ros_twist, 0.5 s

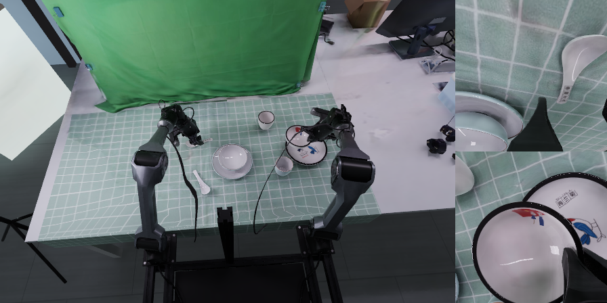R 380 -339 105, 24 14 -96, -25 -95 -20, 8. L 454 143 56, 9 -35 -93, 97 26 -1, 61. Camera -194 25 1022, 51 -1 -86, -6 -100 -2

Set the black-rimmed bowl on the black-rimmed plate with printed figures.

right_twist: {linear: {x: -0.009, y: -0.070, z: -0.014}, angular: {x: 0.02, y: -0.02, z: 0.02}}
right_gripper: {position: 0.000}
left_twist: {linear: {x: 0.000, y: 0.000, z: 0.000}, angular: {x: 0.00, y: 0.00, z: 0.00}}
left_gripper: {position: 0.062}
